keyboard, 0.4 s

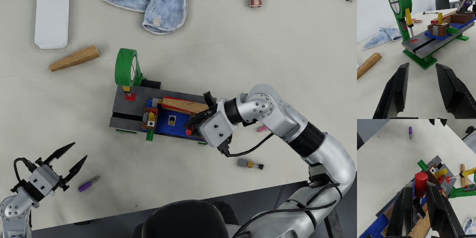R 24 769 181, -79 59 -18, -50 -45 74, 13. L -228 816 137, 68 14 72, 69 23 -69, 34. Camera 926, 0 97 26, 100 0 0

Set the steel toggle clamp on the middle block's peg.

R> d4 s3 q11 x13
